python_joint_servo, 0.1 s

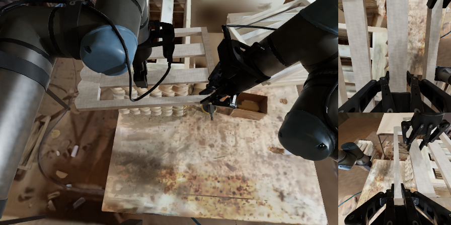R joints -36 -110 -76 -58 113 -37, 457 127 349, -7 58 -81, 99 11 -1, 23. L joints -91 -95 -83 -92 91 82, 523 309 339, 0 0 -100, -99 -11 0, 51. Camera 194 203 829, 40 4 -91, 5 -100 -2
right.servo_j([-0.625, -1.923, -1.320, -1.018, 1.968, -0.647])
right.gripper.move(0.023)
left.servo_j([-1.597, -1.650, -1.455, -1.599, 1.595, 1.436])
left.gripper.move(0.051)

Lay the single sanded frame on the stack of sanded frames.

right.servo_j([-0.638, -1.951, -1.279, -1.031, 1.968, -0.650])
right.gripper.move(0.000)
left.servo_j([-1.591, -1.689, -1.408, -1.605, 1.593, 1.456])
left.gripper.move(0.011)
